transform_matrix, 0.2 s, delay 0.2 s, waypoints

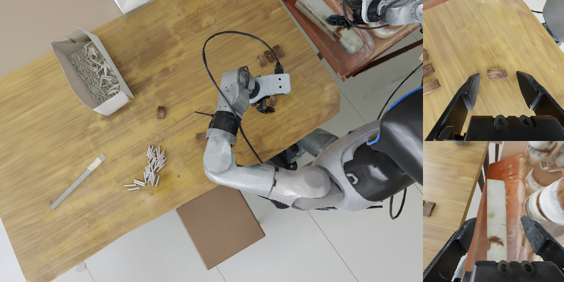R 354 -232 58, 66 14 -74, 21 -98 1, 76. L 237 48 14, -30 -54 -78, -88 47 2, 59. Camera 116 299 742, 14 -7 -99, -50 -87 -1
right matrix: 0.722 0.211 0.659 0.354 0.162 -0.978 0.136 -0.232 0.673 0.009 -0.740 0.058; gripper: 0.076
left matrix: -0.355 -0.884 -0.305 0.237 -0.699 0.467 -0.541 0.048 0.620 0.021 -0.784 0.014; gripper: 0.059

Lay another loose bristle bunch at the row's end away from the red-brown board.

right matrix: 0.722 0.216 0.657 0.354 0.160 -0.976 0.145 -0.233 0.673 0.000 -0.740 0.058
left matrix: -0.363 -0.881 -0.304 0.237 -0.696 0.473 -0.540 0.047 0.620 0.015 -0.784 0.011; gripper: 0.058
